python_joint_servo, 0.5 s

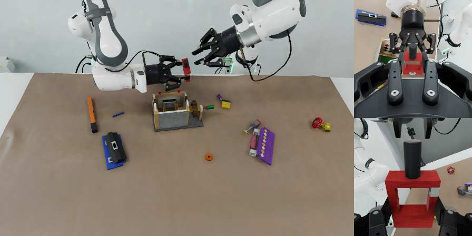R joints 50 2 -28 -134 96 99 -112, 383 31 246, -23 97 -4, 89 19 -41, 61. L joints -54 -19 25 -124 -47 117 61, 418 62 337, -12 -77 -62, -89 -20 41, 35. Camera 1073 -34 853, -60 3 -80, 2 100 3
right.servo_j([0.878, 0.039, -0.487, -2.336, 1.674, 1.726, -1.962])
right.gripper.move(0.061)
left.servo_j([-0.938, -0.326, 0.439, -2.172, -0.813, 2.034, 1.061])
left.gripper.move(0.035)

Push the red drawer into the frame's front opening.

right.servo_j([0.877, 0.039, -0.487, -2.333, 1.673, 1.727, -1.961])
right.gripper.move(0.020)
left.servo_j([-0.958, -0.308, 0.418, -2.195, -0.849, 2.101, 1.091])
